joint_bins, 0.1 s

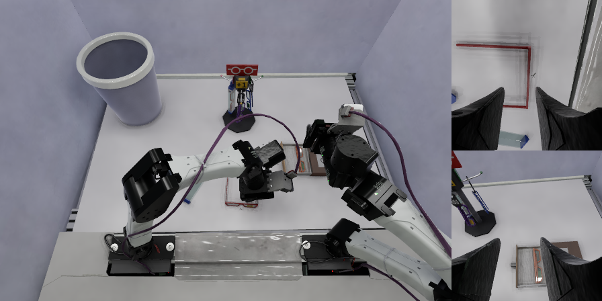R joints 39 41 42 -10 41 9, 272 -218 296, 99 -3 -13, -4 -100 -4, 49. L joints -63 111 83 -50 13 28, 155 -40 71, -10 -29 -95, -99 5 10, 37. Camera -112 42 851, 49 0 -87, -1 -100 0

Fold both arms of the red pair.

128 128 128 128 128 128 148 128 127 127 129 128 128 108
